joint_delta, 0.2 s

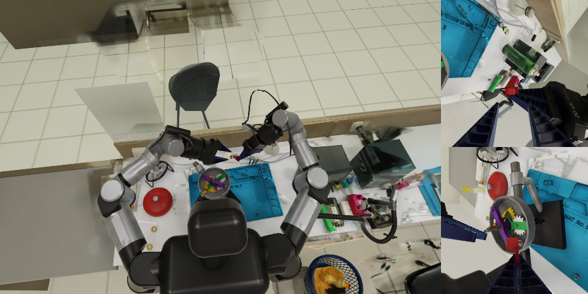R joints -84 -60 50 -55 -127 97 -89, 436 -153 313, -10 70 -71, 30 -66 -69, 4. L joints -94 50 -65 -81 126 52 10, 446 -102 340, 9 -79 -61, 56 -47 68, 39. Camera -83 -35 1323, 50 -3 -86, -11 -99 -2

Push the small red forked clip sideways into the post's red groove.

R495503505514495504494496 L500500500500500500500499
